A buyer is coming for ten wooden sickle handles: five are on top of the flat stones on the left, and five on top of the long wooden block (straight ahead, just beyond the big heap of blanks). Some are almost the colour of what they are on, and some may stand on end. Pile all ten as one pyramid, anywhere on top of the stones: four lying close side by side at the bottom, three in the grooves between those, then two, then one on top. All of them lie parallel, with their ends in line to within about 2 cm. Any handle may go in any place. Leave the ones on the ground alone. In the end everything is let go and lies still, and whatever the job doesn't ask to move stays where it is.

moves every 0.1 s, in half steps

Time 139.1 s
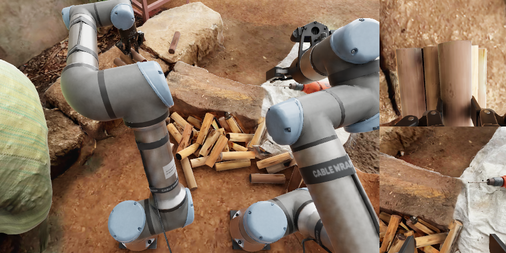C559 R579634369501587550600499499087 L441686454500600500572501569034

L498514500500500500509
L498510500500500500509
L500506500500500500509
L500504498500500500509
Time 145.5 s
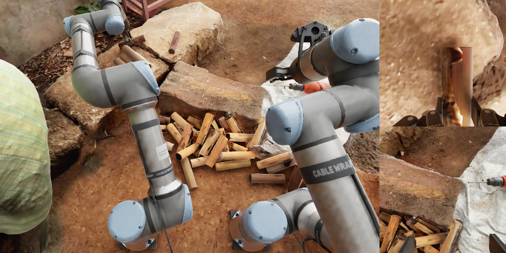C559 R579634369501587550600499499087 L429705500512596525470480593035

L502460500
L503418477
L503380457
L502352419
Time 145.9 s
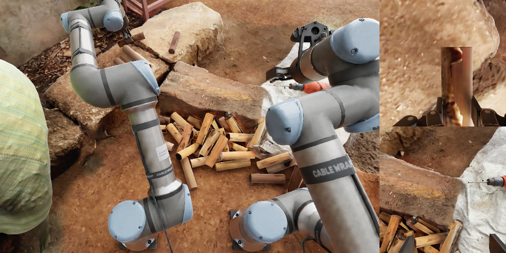C559 R579634369501587550600499499087 L429698498512596524470480593035

L502336389
L501352365504508501490
L503370350506514501490
L502402359515540504490
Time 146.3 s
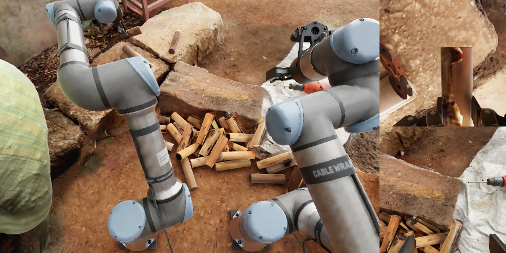C559 R579634369501587550600499499087 L429680483512596525472479594035

L502430373523562505490
L504454387531582508490
L503470399536594510490
L504480405537600509490
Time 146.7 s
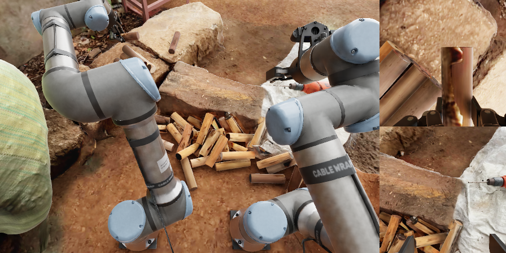C559 R579634369501587550600499499087 L429674469519593530502469595035

L504486407539602509490
L504490407539604509490
L504492405539604509490
L505500411533586508490
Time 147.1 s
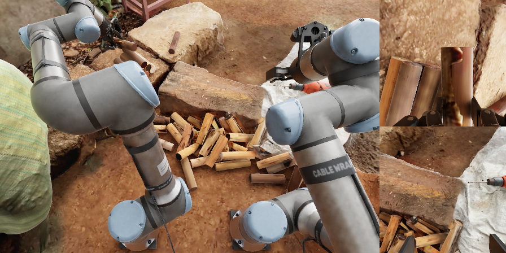C559 R579634369501587550600499499087 L429673458530589534542455579035

L503510417527566507490
L502508439519542504490
L503506459510524503490
L501502478506512501490
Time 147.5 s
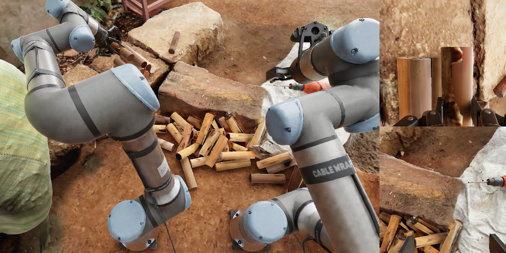C559 R579634369501587550600499499087 L430675450536587535558450564035

L500498488504506501490
L501496494
L500496498
L500494498
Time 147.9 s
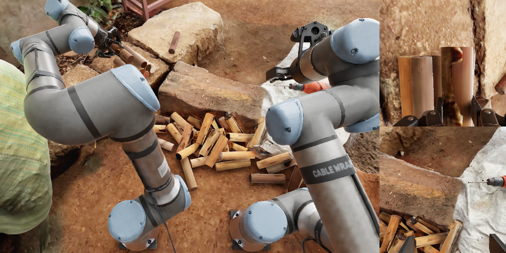C559 R579634369501587550600499499087 L430675449536586535559450563035

L500494500
L500494500
L500494500
L500494500
L500494500
L500494500
L500496500
hold
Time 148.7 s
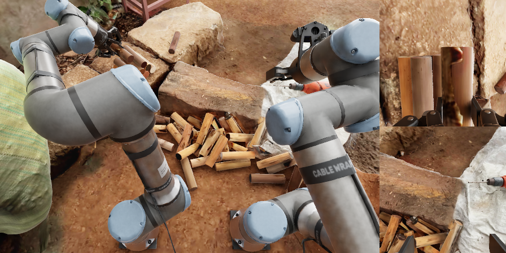C559 R579634369501587550600499499087 L430675449536586535559449563035

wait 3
L507512495498500502490
L513522488496500502490
L519536488493498505490
L523548487491498507490
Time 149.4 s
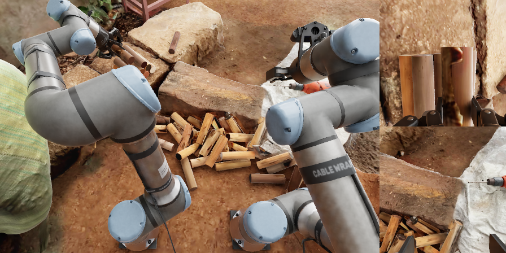C559 R579634369501587550600499499087 L430676448535587535560451563035

L521552491493498507490
L518552496495500505490
L514548498
L510544501
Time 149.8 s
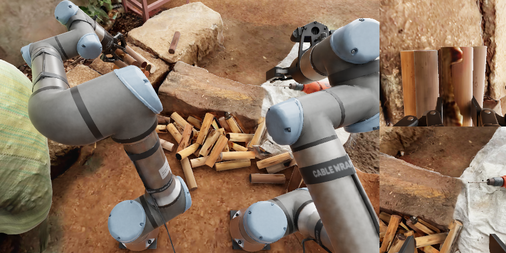C559 R579634369501587550600499499087 L432682447533589533561454564035

L508536501
L506528501
L506522501498500500514
L504516501498500500507
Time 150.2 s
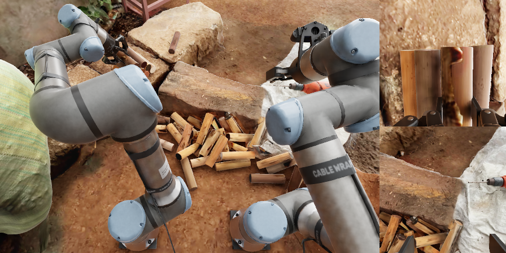C559 R579634369501587550600499499087 L433685448533589533561454564035

L504512499498500500507
L502510500498500500507
L502508500498500500507
L502506500
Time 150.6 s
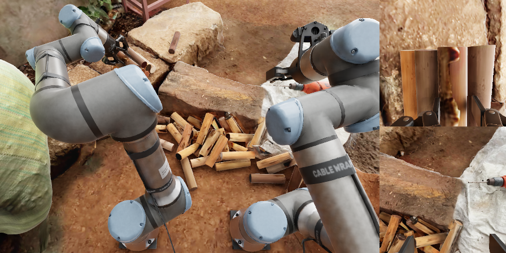C559 R579634369501587550600499499087 L433685448532589532561454564042

L502506500
L502506500
L502506500
L502506500
L502504500
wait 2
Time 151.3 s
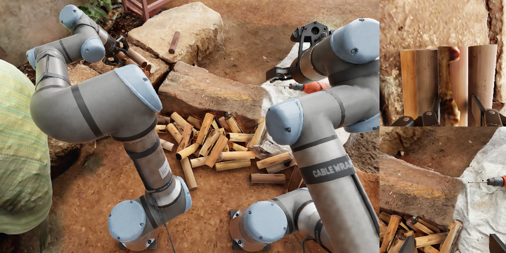C559 R579634369501587550600499499087 L433686448532589532561455565042

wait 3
L495484495
L489468489
L486444486500502502500
L484424484502506504500
L506434503502526514507
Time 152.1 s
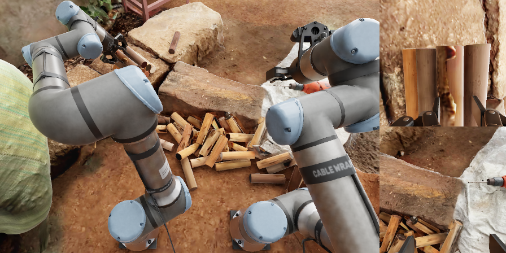C559 R579634369501587550600499499087 L432681446532589531562455564042

L527452525503544526507
L548470542505564536513
L564486556504578544513
L568496562504584548511
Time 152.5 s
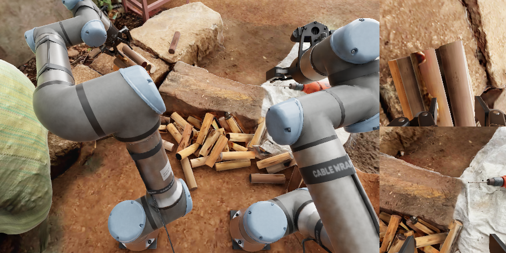C559 R579634369501587550600499499087 L437676450527593526581464547051

L573498565504588550508
L573500567505590552505
L575500567505592552500
L582500574504588550500
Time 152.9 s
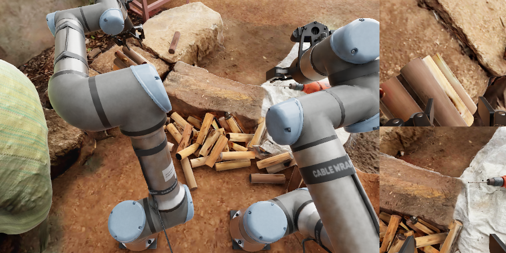C559 R579634369501587550600499499087 L446676459515597520598482512057

L589502579504582546500
L607506597502560534500
L625512613501540522500
L641522625502522512500
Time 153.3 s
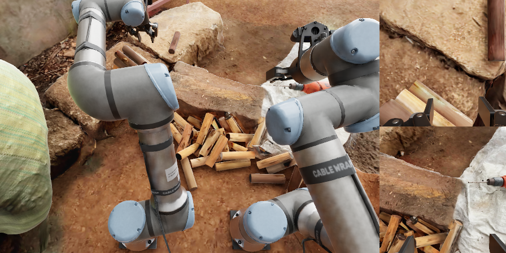C559 R579634369501587550600499499087 L458677470505598518599498485057

L650532634501512506500
L650542632
L646550628
L618556606
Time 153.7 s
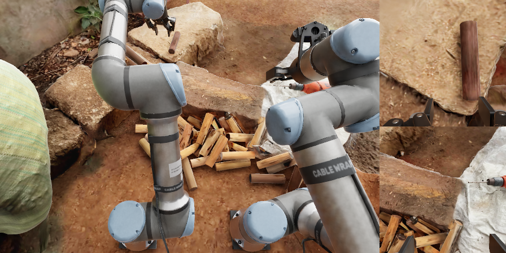C559 R579634369501587550600499499087 L476681486504598518598499481057

L591562583
L559548555
L534534532
L518520516
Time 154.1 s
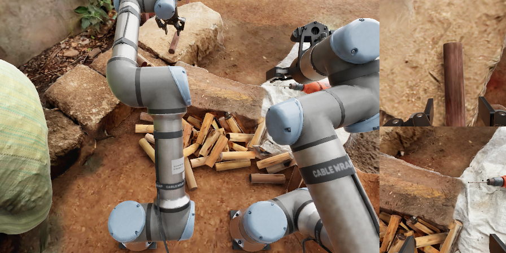C559 R579634369501587550600499499087 L485687494504598518598500481057

L507510507
L502506504
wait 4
L500516502
L501532506
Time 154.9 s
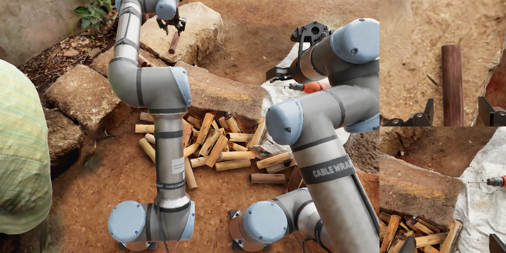C559 R579634369501587550600499499087 L486688495504598518598500481057

L501550510
L502564512
L502566512
L502566512
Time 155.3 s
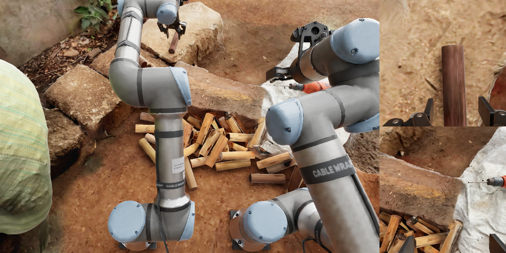C559 R579634369501587550600499499087 L486695496504598518598500481057

L501558510
L501550508
L501538506
L501528504
